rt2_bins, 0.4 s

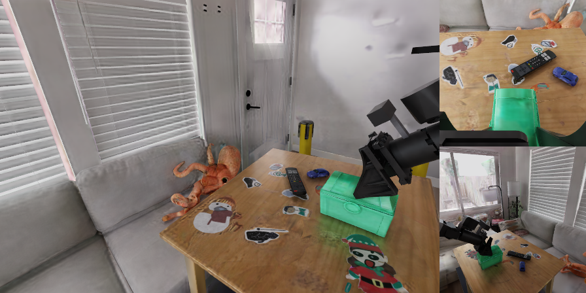R 444 38 84, 78 7 -62, 9 -100 0, 63. Camera 355 521 358, 71 -61 -36, -67 -74 -8

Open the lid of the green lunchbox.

0 128 157 133 154 131 139 57
